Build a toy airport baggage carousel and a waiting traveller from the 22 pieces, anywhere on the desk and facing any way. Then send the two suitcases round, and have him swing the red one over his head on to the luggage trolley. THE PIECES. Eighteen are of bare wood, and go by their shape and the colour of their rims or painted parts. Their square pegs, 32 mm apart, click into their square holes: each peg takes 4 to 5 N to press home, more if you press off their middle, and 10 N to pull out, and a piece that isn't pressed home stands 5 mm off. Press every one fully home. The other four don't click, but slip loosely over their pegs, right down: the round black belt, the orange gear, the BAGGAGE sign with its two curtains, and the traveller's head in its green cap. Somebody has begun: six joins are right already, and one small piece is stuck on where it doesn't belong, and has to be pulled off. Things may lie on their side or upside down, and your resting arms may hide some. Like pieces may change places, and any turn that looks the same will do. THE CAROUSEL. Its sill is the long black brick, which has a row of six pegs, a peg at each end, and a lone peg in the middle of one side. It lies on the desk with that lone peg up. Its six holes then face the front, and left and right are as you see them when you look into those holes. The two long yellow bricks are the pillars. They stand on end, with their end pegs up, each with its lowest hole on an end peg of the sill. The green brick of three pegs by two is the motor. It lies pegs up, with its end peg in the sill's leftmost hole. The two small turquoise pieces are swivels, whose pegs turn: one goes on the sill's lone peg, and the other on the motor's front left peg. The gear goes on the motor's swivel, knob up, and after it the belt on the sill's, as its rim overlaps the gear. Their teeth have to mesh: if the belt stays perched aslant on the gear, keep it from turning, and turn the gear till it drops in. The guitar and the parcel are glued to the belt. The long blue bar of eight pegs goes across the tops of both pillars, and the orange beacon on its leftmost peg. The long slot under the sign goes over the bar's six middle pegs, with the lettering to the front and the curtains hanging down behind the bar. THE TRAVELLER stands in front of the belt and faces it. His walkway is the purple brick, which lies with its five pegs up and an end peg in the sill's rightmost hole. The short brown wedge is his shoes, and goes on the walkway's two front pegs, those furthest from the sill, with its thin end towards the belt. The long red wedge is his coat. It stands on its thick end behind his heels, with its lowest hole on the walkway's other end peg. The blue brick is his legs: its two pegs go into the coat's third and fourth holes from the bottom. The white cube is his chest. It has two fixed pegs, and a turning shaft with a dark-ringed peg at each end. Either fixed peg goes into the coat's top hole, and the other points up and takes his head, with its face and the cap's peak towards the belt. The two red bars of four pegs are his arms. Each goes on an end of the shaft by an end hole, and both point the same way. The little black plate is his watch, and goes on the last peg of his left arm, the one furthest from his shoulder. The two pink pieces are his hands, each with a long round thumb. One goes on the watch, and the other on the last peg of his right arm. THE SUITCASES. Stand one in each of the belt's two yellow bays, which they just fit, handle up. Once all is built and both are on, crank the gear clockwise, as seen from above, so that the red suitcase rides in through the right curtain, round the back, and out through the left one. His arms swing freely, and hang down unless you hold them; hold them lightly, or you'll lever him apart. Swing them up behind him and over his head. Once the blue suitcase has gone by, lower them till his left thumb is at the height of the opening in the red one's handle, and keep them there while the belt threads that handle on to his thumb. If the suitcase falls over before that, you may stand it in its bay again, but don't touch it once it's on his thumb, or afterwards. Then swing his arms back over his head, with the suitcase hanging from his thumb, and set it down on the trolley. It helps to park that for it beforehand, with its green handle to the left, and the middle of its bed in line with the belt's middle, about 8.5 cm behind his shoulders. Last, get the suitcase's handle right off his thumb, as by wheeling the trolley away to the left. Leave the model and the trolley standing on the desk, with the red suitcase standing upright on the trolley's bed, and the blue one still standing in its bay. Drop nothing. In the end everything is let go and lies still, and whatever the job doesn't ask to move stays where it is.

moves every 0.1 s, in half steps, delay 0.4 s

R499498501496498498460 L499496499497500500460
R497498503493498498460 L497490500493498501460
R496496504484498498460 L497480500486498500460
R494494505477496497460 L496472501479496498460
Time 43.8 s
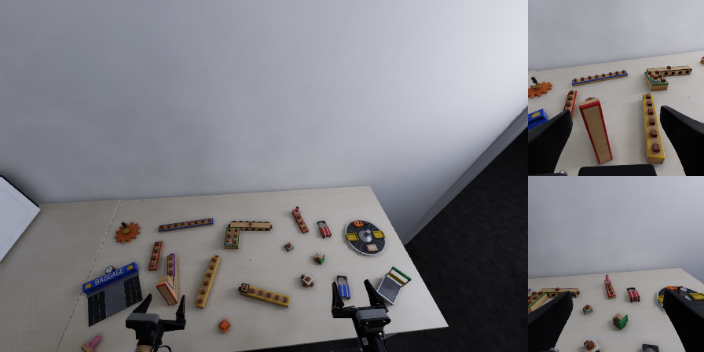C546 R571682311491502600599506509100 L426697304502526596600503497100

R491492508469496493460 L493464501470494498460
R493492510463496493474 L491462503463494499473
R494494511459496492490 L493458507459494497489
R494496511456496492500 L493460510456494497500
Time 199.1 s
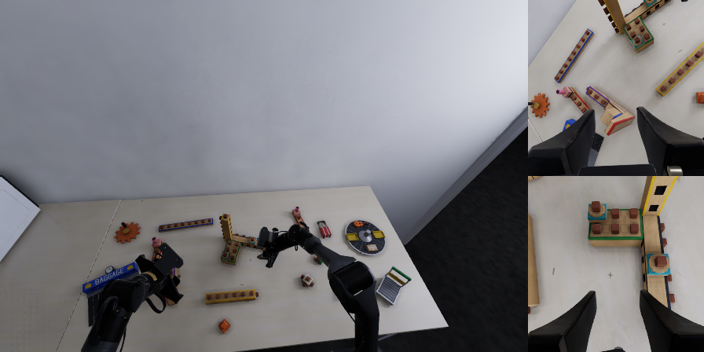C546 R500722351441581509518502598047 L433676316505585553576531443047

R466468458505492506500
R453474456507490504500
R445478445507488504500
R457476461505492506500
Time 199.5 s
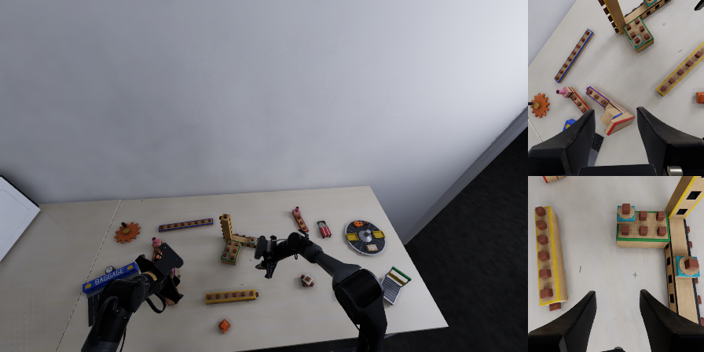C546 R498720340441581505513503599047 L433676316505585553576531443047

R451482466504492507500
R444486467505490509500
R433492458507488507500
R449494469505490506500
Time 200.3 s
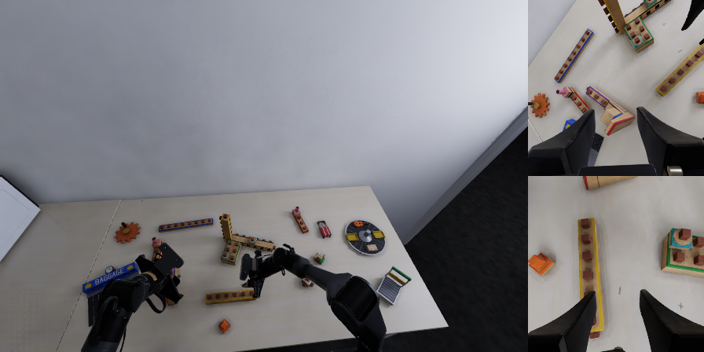C546 R483722324441580499500502600047 L433676316505585553576531443047

R459490486504494507500
R463490493504498507500
R465490495505498506500
R466488496505498506500
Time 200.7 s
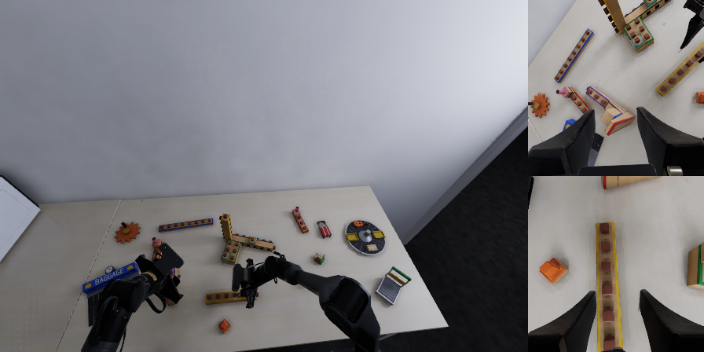C546 R478726317442581494494503600047 L433676316505585553576531443047

R469484499504498507500
R472486505504498507500
R471488508504500507500
R473488509505500509500
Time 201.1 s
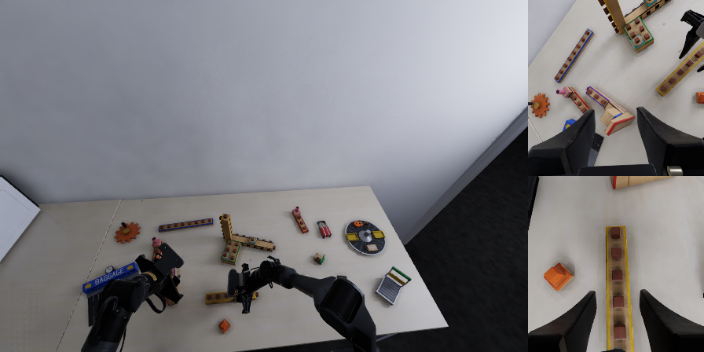C546 R475729314442581494492502600047 L433676316505585553576531443047

R474488511505500509500
R477484511505500509500
R480480511505500506500
R483476511505500506500
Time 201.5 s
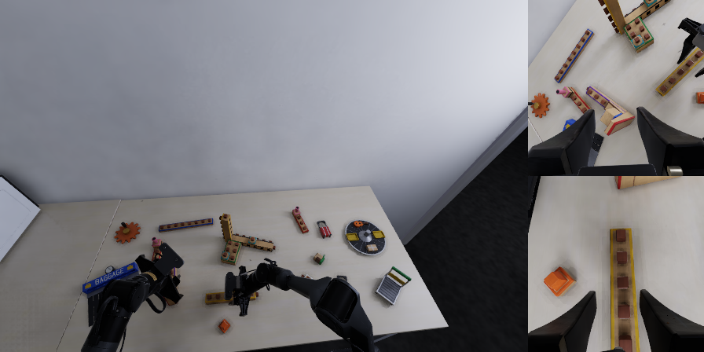C546 R473731313442581493492503600047 L433676316505585553576531443047

R483474511505500506500
R486476511505500506500
R486476511505500506500
R486476511505498506500
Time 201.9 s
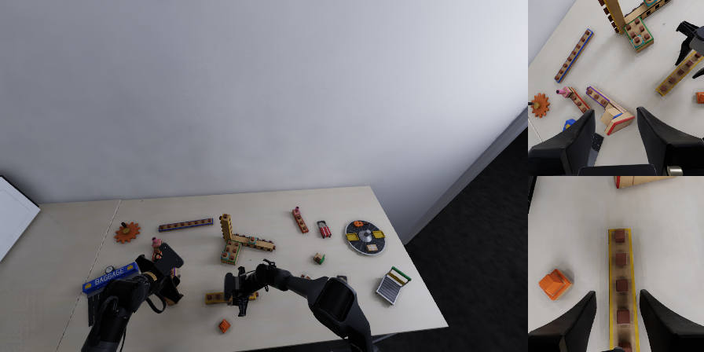C546 R472732313442581493492502600047 L433676316505585553576531443047

R487476510505498506500
R486476508505498506500
R486476508505498506500
R486476508504500507500
R487476510503500506500
R487476510505500506500
R486476508503500506500
R486476508505498506500
R486476508505498506500
R487476510505498506500
R487476510503500506500
R486476508503500506500
R486476508505498506500
R486476508505498506500
R484476509505498506500
R486476508505500506500
R486476508505500506500
R487476510505498506500
R487476510503498506500
R487476510503498506500
R474488508504498507500
R466496510505498506500
R462500509505500506500
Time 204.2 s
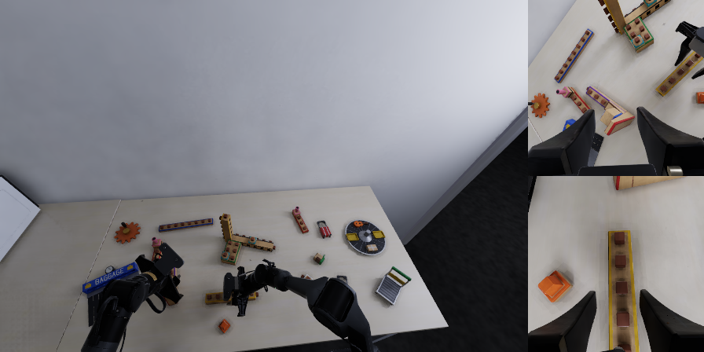C546 R471731314441581494492502600047 L432676316505585553576531443047

R467490509505500509500
R469488510505500509500
R469486510505500509500
R468486513505500509500
R470486512505500509500
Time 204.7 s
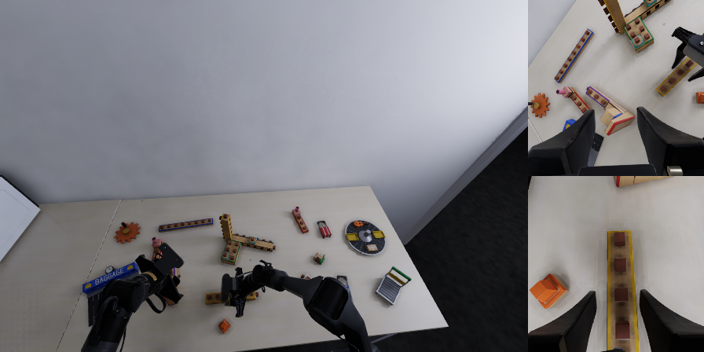C546 R469735313442581493492502600047 L432676316505585553576531443047

R471484510505500509500
R471482510504500507500
R471482510504498507500
R474480511504500507500
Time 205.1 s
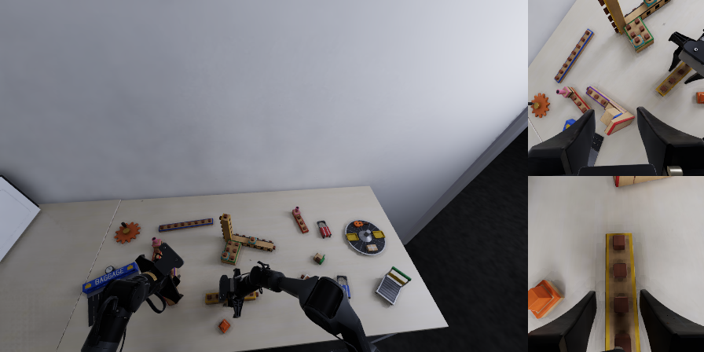C546 R467737314441581494492502600047 L432676316505585553576531443047

R479480509505500506500
R481478509505500506500
R483476511504500507500
R484474509504500507500
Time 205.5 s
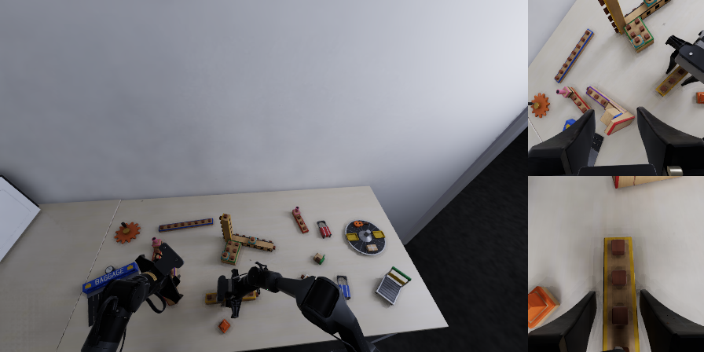C546 R465738314441580494491501600047 L432676316505585553576531443047

R484474509504500507500
R483476508504500507500
R483474508504500507500
R483476508504500507500
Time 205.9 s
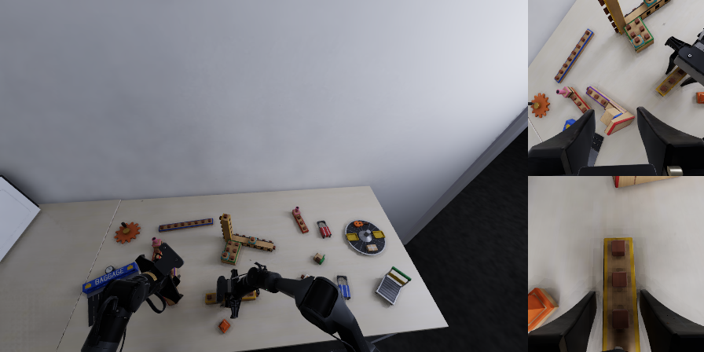C546 R465738314441581494492501600047 L432676316505585553576531443047

R484476509504500507500
R484476509504500507500
R486476508504498507500
R486476508504498507500
R484476507503500506500
R486476508503500506500
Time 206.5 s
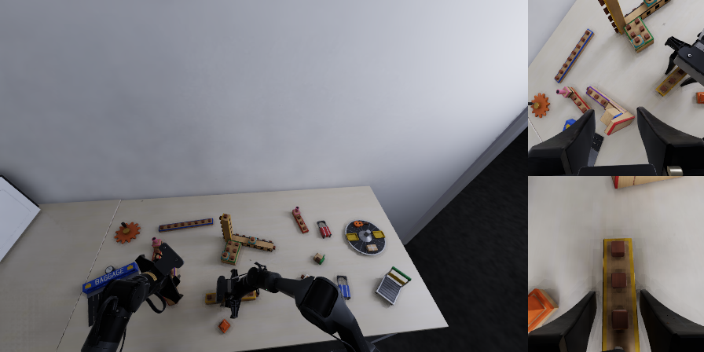C546 R465738314441580494492501600047 L432676316505585553576531443047

R486476508503500506500
R486476508505500506500
R484476509505500506500
R484476509505500506500
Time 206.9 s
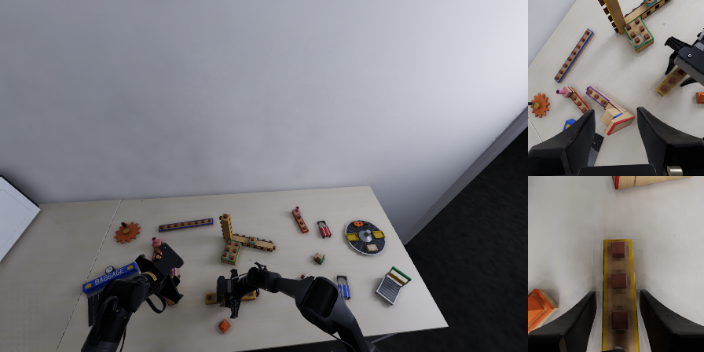C546 R464738314441580495492501600047 L432676316505585553576531443047

R486476508503500506500
R487476510503500506500
R486476508503498506500
R486476508505498506500
R486476508505498506500
R486476508505498506500
R486476508505500506500
R486476508504500504500
R486476508503500506500
R487476510503498506500
R486476508504498507500
R486476508505498506500
R484476509505500506500
R486476508504500507500
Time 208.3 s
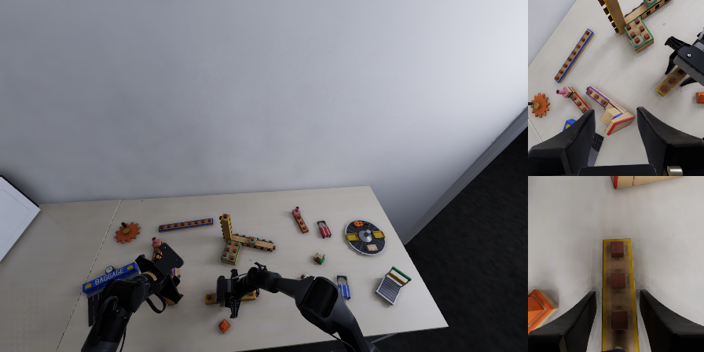C546 R465738314441580495492501600047 L432676316505585553576531443047

R486476508504500507500
R486476508503498506500
R486478505503498506472
R487476507503500506472
R486476508505500506485
